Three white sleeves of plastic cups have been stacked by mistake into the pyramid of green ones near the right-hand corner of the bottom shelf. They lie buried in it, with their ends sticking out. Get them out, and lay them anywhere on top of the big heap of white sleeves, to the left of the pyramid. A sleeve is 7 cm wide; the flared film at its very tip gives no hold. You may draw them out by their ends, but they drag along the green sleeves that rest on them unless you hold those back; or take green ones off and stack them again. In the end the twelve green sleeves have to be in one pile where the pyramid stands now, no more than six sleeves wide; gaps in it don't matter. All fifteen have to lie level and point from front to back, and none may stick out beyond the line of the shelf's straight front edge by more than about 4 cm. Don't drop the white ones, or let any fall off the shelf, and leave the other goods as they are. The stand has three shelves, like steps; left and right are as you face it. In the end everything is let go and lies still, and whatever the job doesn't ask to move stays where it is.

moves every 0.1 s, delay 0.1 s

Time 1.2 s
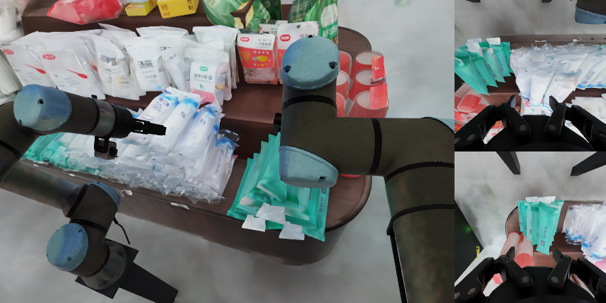C550 R524626356513592536406500534088 L432619371523578558407500537079

R463545517 L558531453506499498500
R479534510 L556532452506499498500
R485525507 L557532452506499498500
R494511503 L557533452506499498500
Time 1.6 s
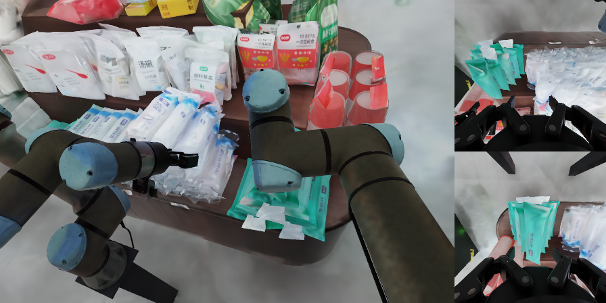C550 R514639361513593535406500534088 L452630353524573564407500536079

R497505501 L556534454506499498500
L554541459507499498500
L553548465507500497500
L547559476508500497500
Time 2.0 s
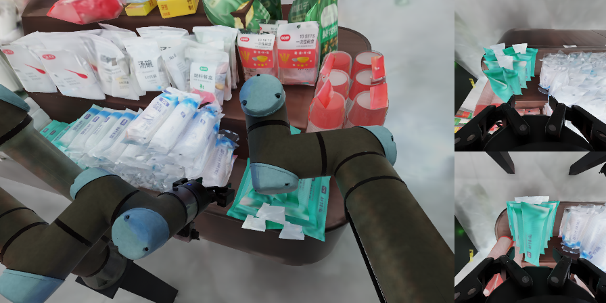C550 R513640361513593535406501534088 L472645337526567570406500535079

L542565485508500497500
L533561493507500498500
L528555495505500498500
L518538498504500499500
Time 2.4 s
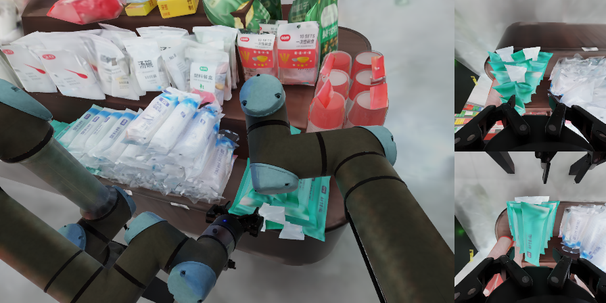C550 R513640361513593535406501534088 L486667333528560575406500535079

L513527499503500499500
L506511500
L502505501
hold
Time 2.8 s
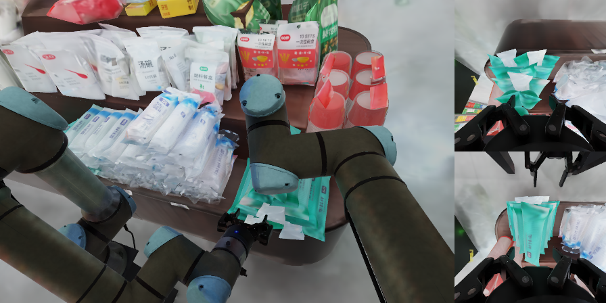C550 R513640361513593535406501534088 L489674332529557577406500535079

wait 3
R499505497
R497509493
R493520484
R490528478
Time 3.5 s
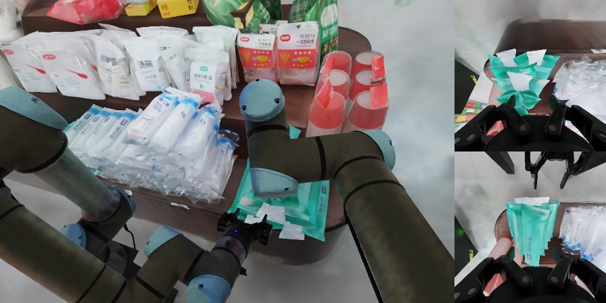C550 R512643359513593535406501534088 L489674332529557577406500535079

R489536475
R489538476
R492535483
R495532489
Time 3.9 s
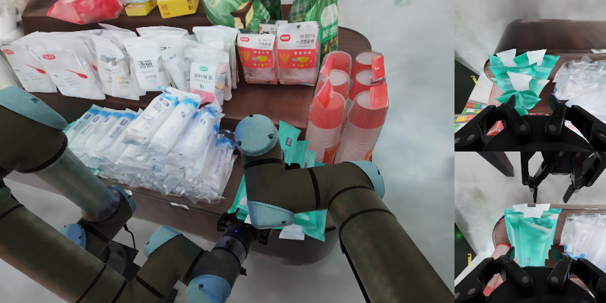C550 R508657350513593535406501534088 L489674332529557577406500535079

R498526496
R499525498
R500520500
R500518500
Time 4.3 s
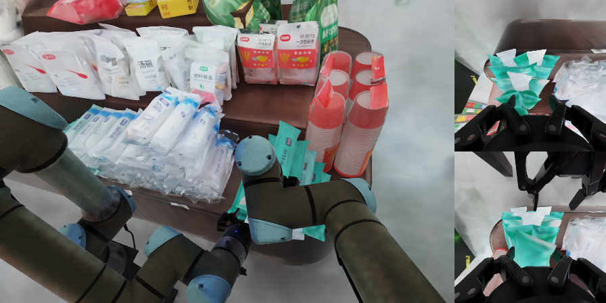C550 R507666349513593535406500534088 L489674332529557577406500535079

R500510500
R500504500
hold
hold
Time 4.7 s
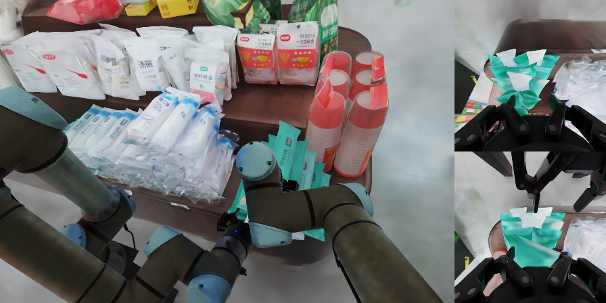C550 R507669349513593535406501534088 L489674332529557577406500535079

R500500501500500501460
R500500501500500501460
R500500500500500501460
R500499500500499500460
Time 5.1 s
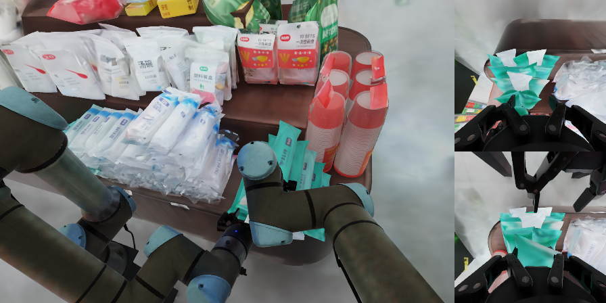C550 R507669349513593535406500534068 L489674332529557577406500535079

R500500500500500500460
R500500500500500500460
R500500500500500500460
hold
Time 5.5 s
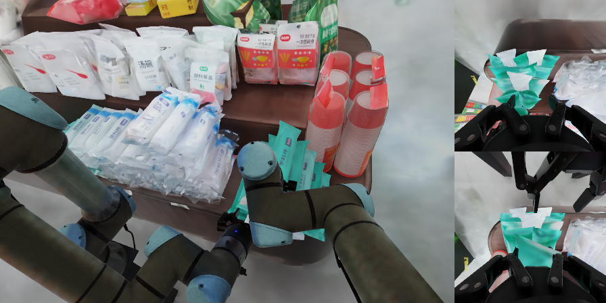C550 R507669349513593535406500534067 L489674332529557577406500535079

hold
hold
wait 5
R500493500
R500486500
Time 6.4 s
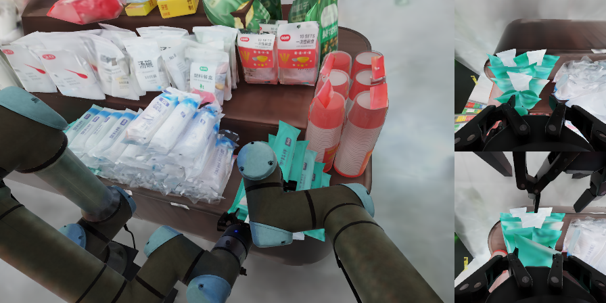C550 R507668349513593535406500534067 L489674332529557577406500535079

R506471497
R512462494
R521448488 L503503505
R525442485 L506506511
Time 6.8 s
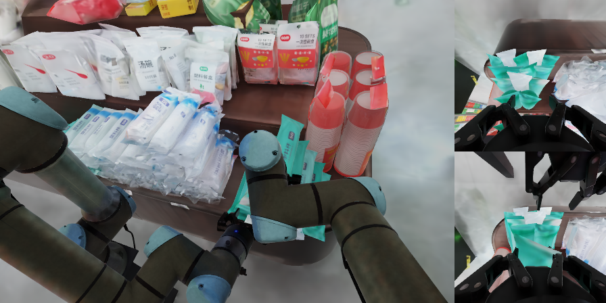C550 R511655346513593535406500534067 L489674333529557577406500535079

R525444485 L513514524
R522452487 L517518532500499501500
R515467491 L517518535
R510477494 L514512531
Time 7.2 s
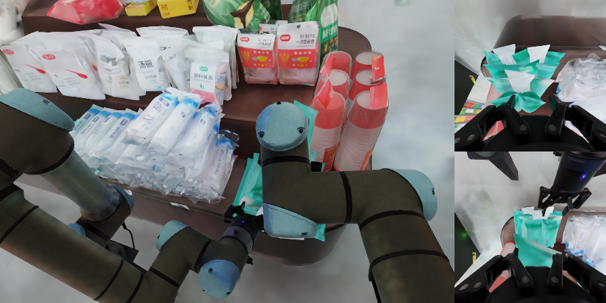C550 R519637341513593535406500534067 L495679343528558577406500534079

R504491498 L511507526
R502496499 L509505523
L507503518
L506503516
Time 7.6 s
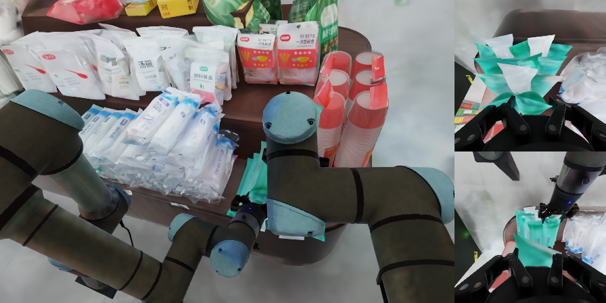C550 R520635340513593535406500534067 L498681352528558577406500534079

L504501509
L502501504
hold
hold
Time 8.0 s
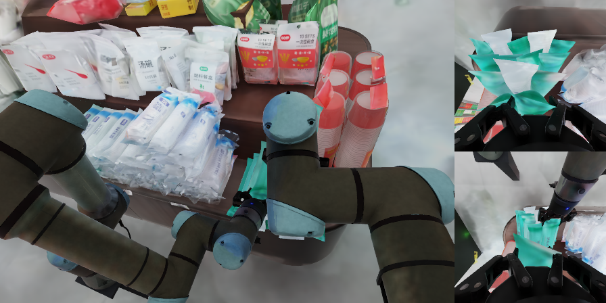C550 R520635340513593535406500534067 L499682354528558577406500534080

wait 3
L501500499500500500460
L500500498500500500460
L500500498500500500460
L499500498500500500460
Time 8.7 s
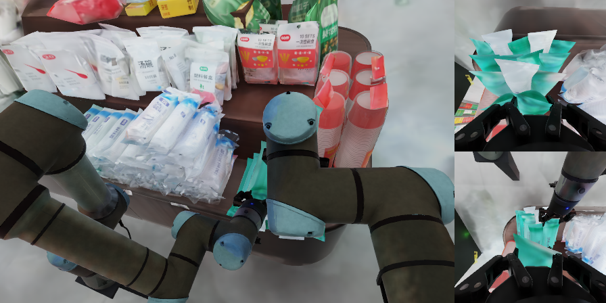C550 R520635340513593535406500534067 L499682353528558577406500534068

L500500499500500500460
L500500499500500500460
L496496501500500500460
L492491502
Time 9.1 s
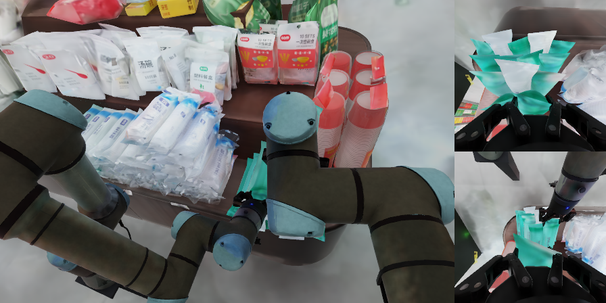C550 R520635340513593535406500534067 L499681353528558577406500534067

L482492509
L475496516
L478503515
L486507511
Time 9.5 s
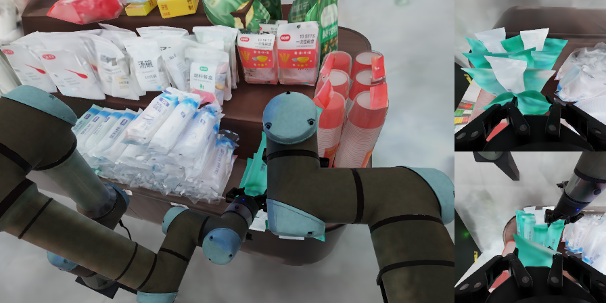C550 R520635340513593535406500534067 L491680358528558577406500535067

L495506505
L498504504
L500500502
L500500502
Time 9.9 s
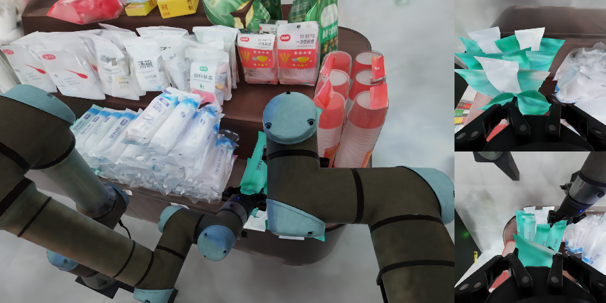C550 R520635340513593535406500534067 L490681358528558576406500535067

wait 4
L504499499
L508498496
L513498494
L516498493
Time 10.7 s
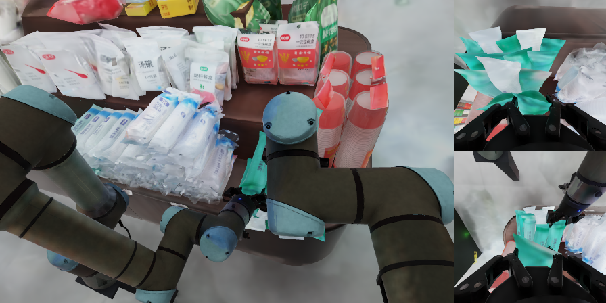C550 R520635340513593535406500534067 L492681357528558577406500534067

L511499491
L505499489
L492499497
L483498505
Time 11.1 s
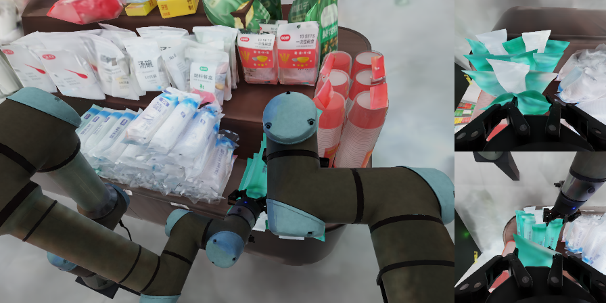C550 R520635340513593535406500534067 L494681354528558577406500534067

L484500512
L491502513
L498502508
L499502503
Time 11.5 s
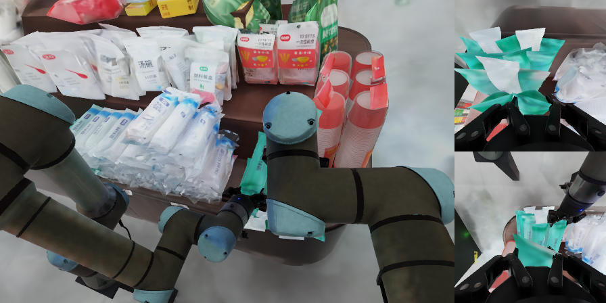C550 R520635340513593535406500534067 L490681359528558577406500534066

L500501500
hold
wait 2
L500500500500500500514
L500500500500500500512
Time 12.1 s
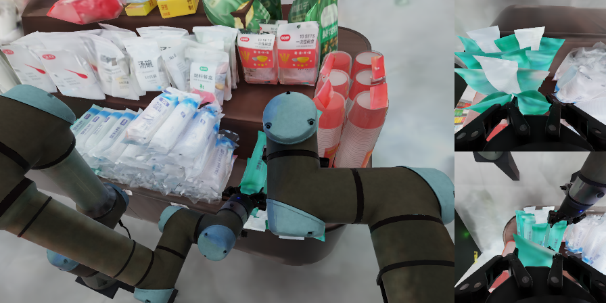C550 R520635340513593535406500534067 L490681359528558577406500534066

L500500500500500500512
L500500500500500500509
L498497495
L497494490
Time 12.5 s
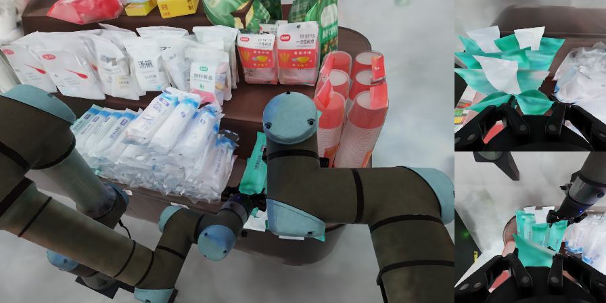C550 R520635340513593535406500534067 L490681359528558577406500534078

L494486480
L492482473
L513483470500502499500
L536489473500504499500
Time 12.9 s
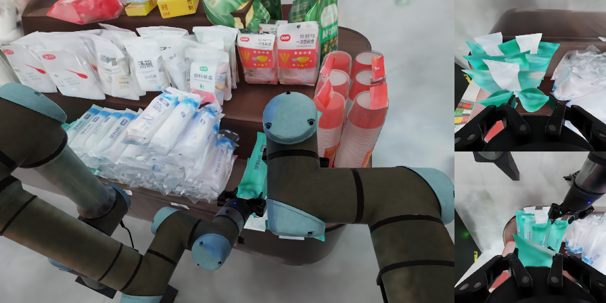C550 R520635340513593535406500534067 L488676350528558577406500534078

L555497482500506500500
L557502487500506500500
L543508504500504500500
L529511515
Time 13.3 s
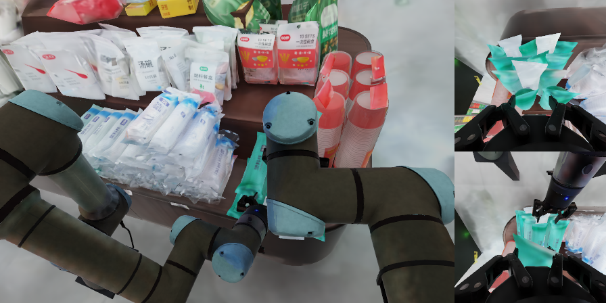C550 R520635340513593535406500534067 L508676345534557575409500541078

L515512524
L513511522
L508509519
L507508515
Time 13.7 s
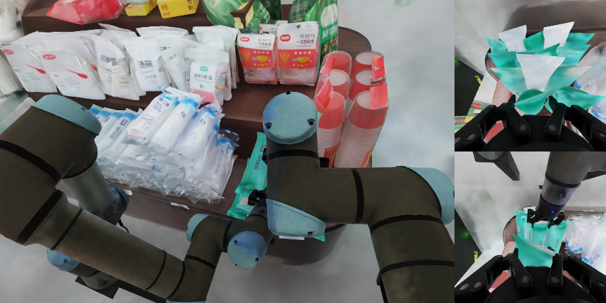C550 R520635340513593535406500534067 L513680353534557575409500541078

L504505508
L503502503
hold
hold
